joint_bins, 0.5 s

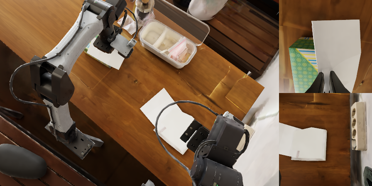R joints 15 79 98 -85 7 13, 277 -176 309, 43 0 -90, 1 -100 1, 98. L joints 9 112 105 -82 0 90, 369 288 166, 2 0 -100, -99 -16 -2, 9. Camera 125 -40 972, 20 15 -97, 61 -79 0

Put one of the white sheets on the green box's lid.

128 128 128 128 128 128 255 143 132 133 129 130 142 0
